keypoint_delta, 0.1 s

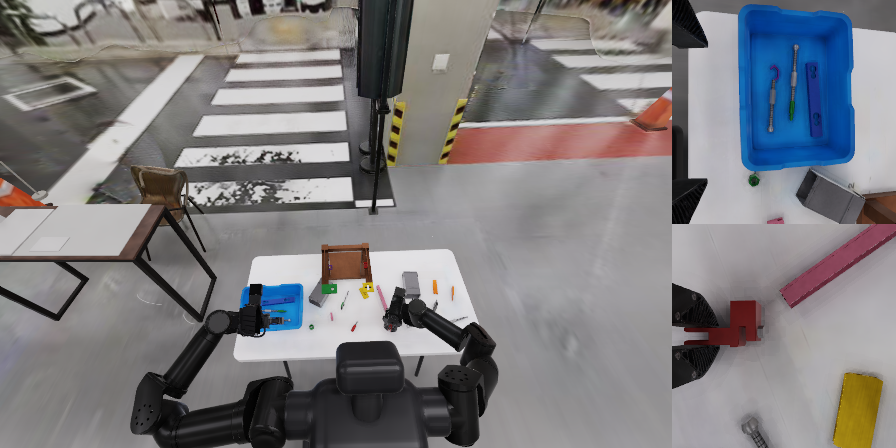R 223 1357 484, 1 100 0, 94 -1 -35, 15. L -315 1102 424, 0 94 35, 100 -1 3, 104. Camera 1376, -2 76 65, 100 3 0

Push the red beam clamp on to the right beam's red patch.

R496476501512500495485501505
